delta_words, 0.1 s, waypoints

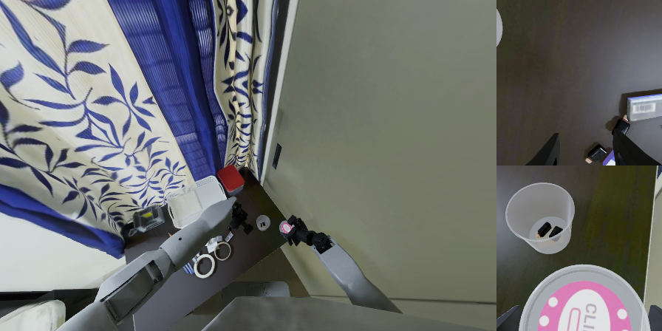R 209 880 247, -50 70 51, 71 -1 70, 83. L -49 910 273, 11 99 -12, -72 0 -70, 37. Base. Camera 1005, 0 80 60, 100 0 0

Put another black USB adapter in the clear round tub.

R down 1 near 1 ccw 1 close 7 L left 16 down 10 away 3 tipaway 1 cw 4 B500500500
